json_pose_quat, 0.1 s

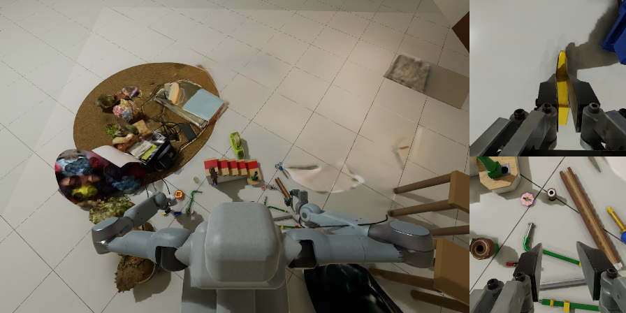R 271 -324 268, 42 8 -90, 7 -100 -6, 34. L 229 480 25, -5 7 -100, -84 -55 0, 11. Camera 27 25 1453, 41 -1 -91, 0 -100 2
{"right": {"position": [0.271, -0.324, 0.268], "rotation": [0.036, -0.975, -0.028, -0.215], "gripper": 0.034}, "left": {"position": [0.229, 0.480, 0.025], "rotation": [0.020, -0.878, 0.476, 0.040], "gripper": 0.011}}

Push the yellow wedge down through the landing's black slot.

{"right": {"position": [0.272, -0.275, 0.273], "rotation": [0.131, -0.950, -0.107, -0.263]}, "left": {"position": [0.236, 0.456, 0.065], "rotation": [0.034, -0.834, 0.551, 0.014], "gripper": 0.000}}
